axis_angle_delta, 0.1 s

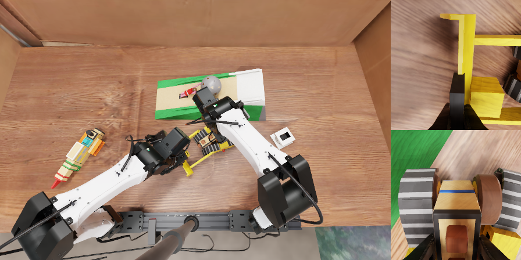R 312 -129 100, 17 -18 -97, -84 -54 -5, 31. L 211 30 82, 20 -22 -96, 50 -82 29, 9. Camera 53 -33 850, 33 0 -95, -1 -100 0

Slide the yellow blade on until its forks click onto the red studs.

right position: -0.7 1.1 -0.1; rotation: 0.82 0.39 -0.41 3.7; gripper: 0.0
left position: 1.0 -1.7 -1.0; rotation: -0.01 0.20 0.98 2.1; gripper: 0.0
